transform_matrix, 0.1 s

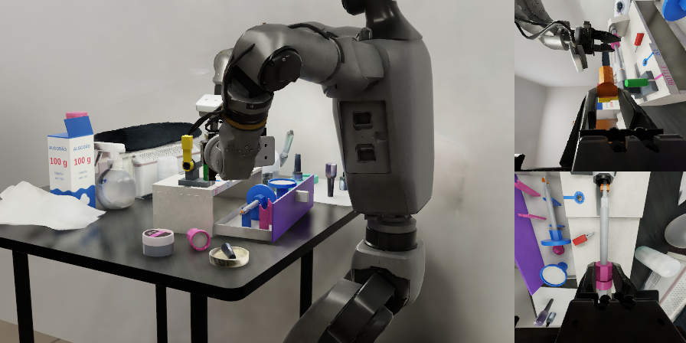R 323 -16 129, 4 11 -99, 99 14 5, 22. L 251 134 167, 71 -70 -2, -1 2 -100, 28. Camera -322 1008 340, 47 -86 -21, -88 -48 1
right matrix: -0.144 0.989 0.039 0.323 0.984 0.139 0.112 -0.016 0.106 0.055 -0.993 0.129; gripper: 0.022
left matrix: -0.703 -0.008 0.711 0.251 -0.711 0.020 -0.703 0.134 -0.009 -1.000 -0.019 0.167; gripper: 0.028

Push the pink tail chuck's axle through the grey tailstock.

right matrix: -0.153 0.988 0.025 0.318 0.980 0.148 0.136 -0.002 0.131 0.045 -0.990 0.127; gripper: 0.000
left matrix: -0.703 -0.008 0.711 0.251 -0.711 0.019 -0.703 0.133 -0.008 -1.000 -0.019 0.167; gripper: 0.000
